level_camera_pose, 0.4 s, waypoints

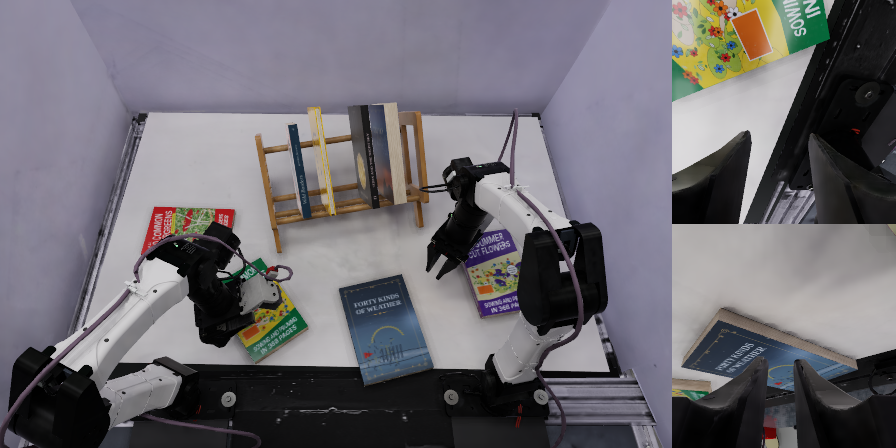R 218 875 408, -11 98 -14, 77 -1 -64, 21. L -215 861 268, 25 96 -13, 28 -20 -94, 42. Camera 953, 0 86 51, 100 0 0
R554719352489598486577499436021 L446715317525596487528480406042

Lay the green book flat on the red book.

R540719345485598485568499426031 L444718315547587485550460423027
